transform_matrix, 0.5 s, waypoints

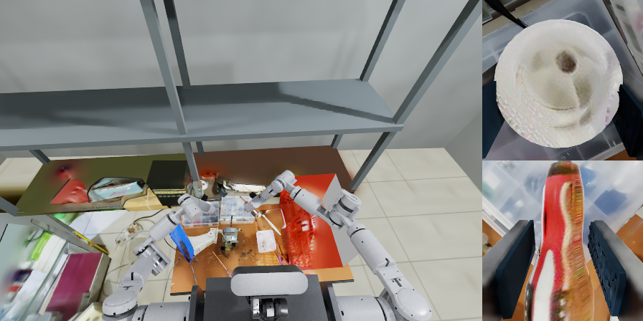R 544 -10 107, 20 33 -92, 64 -76 -13, 33. L 557 240 90, 36 -17 -92, -44 -90 0, 47. Camera -64 56 1224, 65 -1 -76, -3 -100 -1
right matrix: 0.745 0.637 0.197 0.544 0.563 -0.760 0.325 -0.010 0.357 -0.131 -0.925 0.107; gripper: 0.033
left matrix: 0.823 -0.437 0.364 0.557 -0.401 -0.899 -0.173 0.240 0.403 -0.004 -0.915 0.090; gripper: 0.047

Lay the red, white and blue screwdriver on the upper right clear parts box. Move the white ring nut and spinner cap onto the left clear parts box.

right matrix: 0.734 0.654 0.182 0.564 0.580 -0.743 0.333 0.008 0.354 -0.139 -0.925 0.089; gripper: 0.026
left matrix: 0.824 -0.434 0.364 0.558 -0.398 -0.901 -0.173 0.242 0.403 -0.003 -0.915 0.089; gripper: 0.039
